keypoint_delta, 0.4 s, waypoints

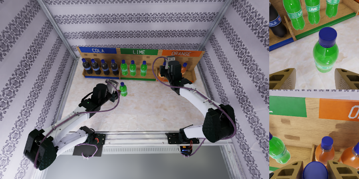R 196 628 535, -8 42 90, 100 0 9, 28. L -138 695 396, 39 54 75, 87 6 -50, 48. Camera 848, -1 87 49, 100 1 0

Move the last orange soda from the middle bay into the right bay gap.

R564490484546485510489485502 L509484500523474498518482507
